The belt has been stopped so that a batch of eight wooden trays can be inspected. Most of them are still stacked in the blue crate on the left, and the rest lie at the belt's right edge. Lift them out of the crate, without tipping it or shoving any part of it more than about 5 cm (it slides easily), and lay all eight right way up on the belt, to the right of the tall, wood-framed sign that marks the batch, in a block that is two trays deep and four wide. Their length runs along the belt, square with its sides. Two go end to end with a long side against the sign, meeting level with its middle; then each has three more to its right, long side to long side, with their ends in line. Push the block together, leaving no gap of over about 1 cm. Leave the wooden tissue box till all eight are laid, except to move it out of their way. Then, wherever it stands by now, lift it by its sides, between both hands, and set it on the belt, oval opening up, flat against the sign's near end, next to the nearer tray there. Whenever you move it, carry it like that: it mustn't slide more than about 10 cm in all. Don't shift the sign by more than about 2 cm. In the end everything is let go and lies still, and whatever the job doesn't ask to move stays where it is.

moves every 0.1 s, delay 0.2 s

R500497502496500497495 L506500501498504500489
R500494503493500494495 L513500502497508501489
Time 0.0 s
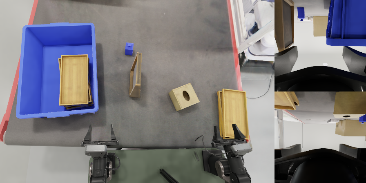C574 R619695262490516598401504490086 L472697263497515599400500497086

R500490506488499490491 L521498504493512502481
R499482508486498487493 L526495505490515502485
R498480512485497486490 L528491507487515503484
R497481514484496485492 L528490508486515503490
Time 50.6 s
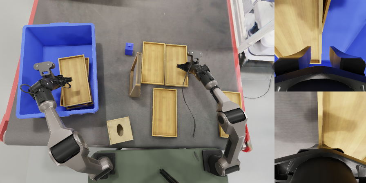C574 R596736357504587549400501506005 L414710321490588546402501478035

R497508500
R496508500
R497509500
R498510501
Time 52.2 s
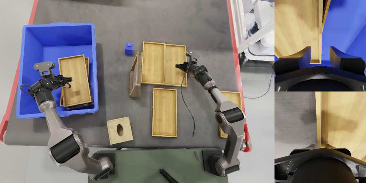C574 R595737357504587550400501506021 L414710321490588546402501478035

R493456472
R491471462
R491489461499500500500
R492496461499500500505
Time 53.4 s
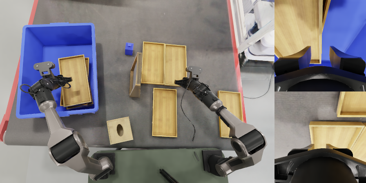C574 R587722326505587548400502506027 L414710321490588546402501478035

R494505460
R495506459
R496507461
R497508461498501497500
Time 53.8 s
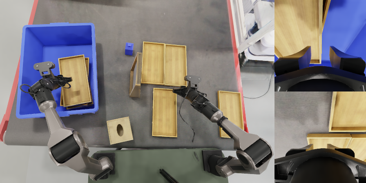C574 R583721313503587549400500506030 L414710321490588546402501478035

R497509459498501497500
R500511461497502496500
R502514462497502495506
R505517466497502495506
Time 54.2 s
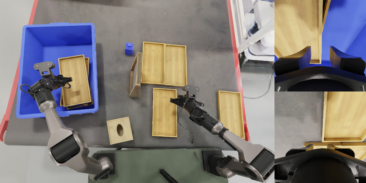C574 R578720301501587550400498505030 L414710321490588546402501478035

R507518470497503494500
R508517475498503494500
R510514483498503493500
R511515487498502493500
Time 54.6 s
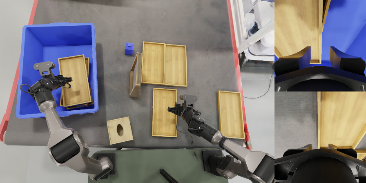C574 R574722291499587549400496505035 L414710321490588546402501478035

R512515489498502493500
R513516489498502492500
R513516490498502492500
R513515491498502492500
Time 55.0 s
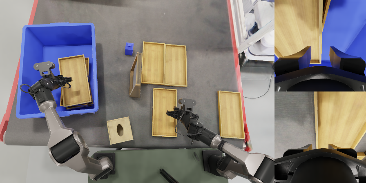C574 R573724287499587549400496505035 L414710321490588546402501478035

R513516491499502493500
R513516491499502493500
R513514494499502492500
R513511497499502492500
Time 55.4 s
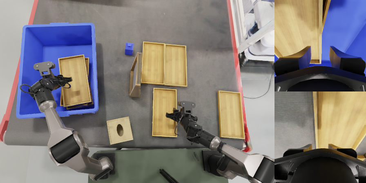C574 R573725284499587549400496505035 L414710321490588546402501478035

R514511498498502492500
R514511499498502493500
R514511499498502493500
R514511499498502493500
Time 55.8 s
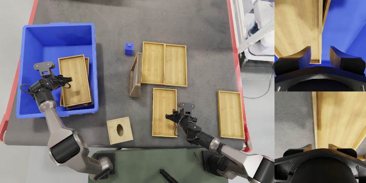C574 R572726283499587549400496505035 L414710321490588546402501478035

R513510499498502493500
R512509499499502494500
R509506500499501495500
R505503500
R502501501
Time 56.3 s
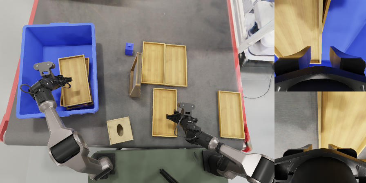C574 R574728282503588548400500506035 L414710321490588546402501478035

hold
hold
hold
hold
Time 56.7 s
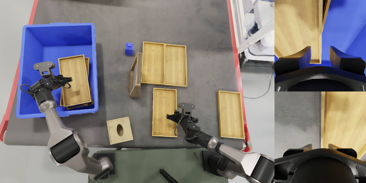C574 R576728282505588548400502507035 L414710321490588546402501478035

R499505500 L500507500
R499510500 L500514501
R499517500 L500524500
R498522499 L501534499
R497521498 L502537499
R497518498 L501536499
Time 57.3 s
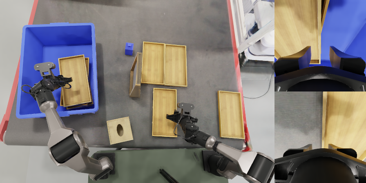C574 R576732283507588548400504507035 L414712321489587548402500478035

R497513498 L501528499
R498511498 L501523498
R499507497 L502516498
R500506496 L502513498
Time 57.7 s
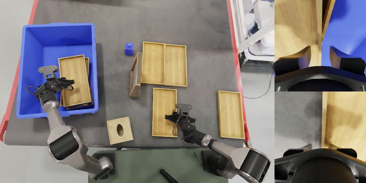C574 R576737283506587548400503506035 L414720322489587548402500479035

R500506495499500501464 L502511497498499498465
R500506495499500500464 L502511497498500498465
R502505495499501500480 L503511497498500498480
R504505495 L503511497498500498495
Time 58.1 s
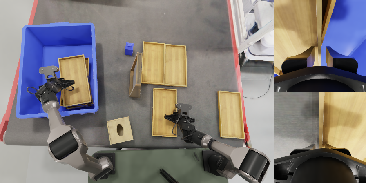C574 R575737284504587549400501506013 L414721322489587548402500478013

R504505496498501499495 L502510497498500498495
R504505496498501499495 L502510497498500498495
R504496496 L503494497
R504487496 L503479497
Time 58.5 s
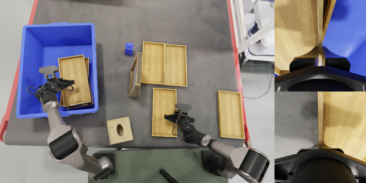C574 R574737284503587550400501506005 L414721322489587548402500479006

R504474496 L506457498498502499495
R503462498 L508436499499504499495
R501450502 L508418502502504501495
R497442505502501503495 L509408504504504502495
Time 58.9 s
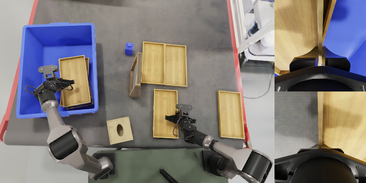C574 R576735282506588546400504506005 L415718321492589545402501480006

R500450511503500503495 L513417502506504502495
R504461516503500503495 L516429499507504502495
R507469520503500504495 L518438498508504501495
R504474517503500504495 L516451500508503501495
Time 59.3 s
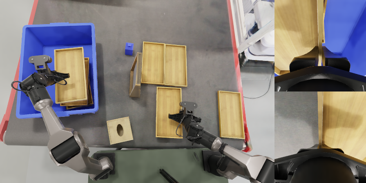C574 R578722282508589546400506506005 L416695322493588547401500485006

R504478520503499505495 L524455499508503501495
R506481524504499505495 L532456497508504501495
R508482528504498505495 L539456495508504501495
R507482530505498506495 L545464493506503500495
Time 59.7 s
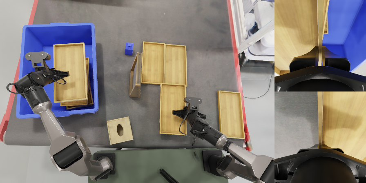C574 R583719286510589544401508508005 L420684322494585552401500489006

R505482532505498507495 L548472492504503499495
R504483532505498507495 L548479491502502499495
R505484533505497506495 L546483490501502500495
R505485533506497506495 L545485490
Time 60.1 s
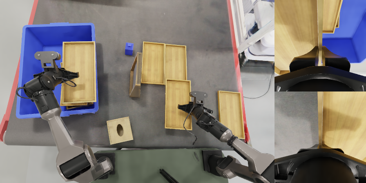C574 R590718293511590543401508509005 L433676319497583555400500494006

R505484533506497506495 L544487490501501500495
R504483534506497506495 L544487490501501500495
R504482535507498506495 L543487491502501500495
R504482536507497506495 L542488491502501500495
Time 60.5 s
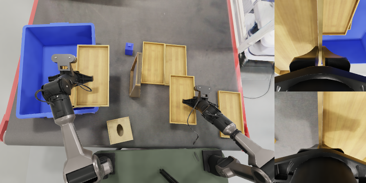C574 R596718300511590541401508508005 L448674315498585553400500497006

R505481536508498507495 L542489490501501500495
R505480537508498507495 L542490491
R505479537508498506495 L541491491501500500495
R505479538509498506495 L541492490
